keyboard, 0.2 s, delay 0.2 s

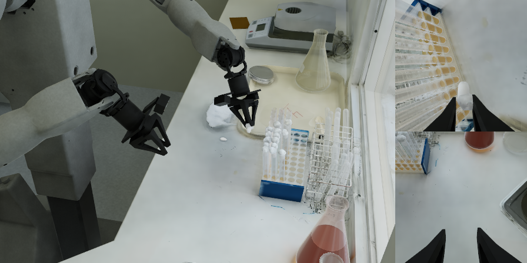R -81 751 929, 70 70 -16, -22 0 -98, 33. L 155 884 1209, 27 80 -54, -68 55 48, 17. Base. Camera 994, 0 60 80, 100 0 0

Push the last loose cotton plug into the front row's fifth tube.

L> r14 s2 i3 e6 l5 x5
